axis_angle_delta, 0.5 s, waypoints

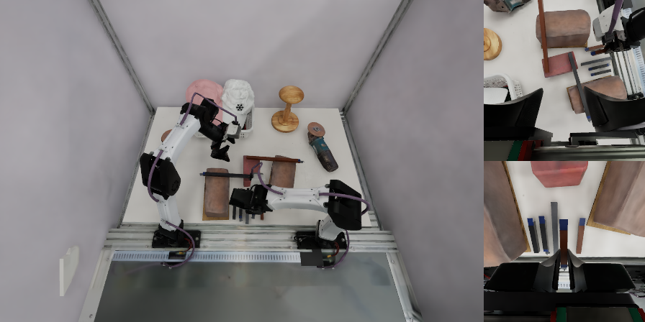R 122 -21 68, 45 2 -89, -1 -100 -3, 14. L 323 76 209, -16 -74 -66, -98 21 0, 86. Camera -178 15 964, 51 2 -86, 1 -100 -1

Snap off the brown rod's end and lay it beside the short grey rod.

right position: 0.6 -0.8 -1.1; rotation: -0.59 -0.70 -0.39 3.0; gripper: 0.0
left position: 0.1 0.1 -0.3; rotation: 0.35 0.91 0.22 0.7; gripper: 8.7
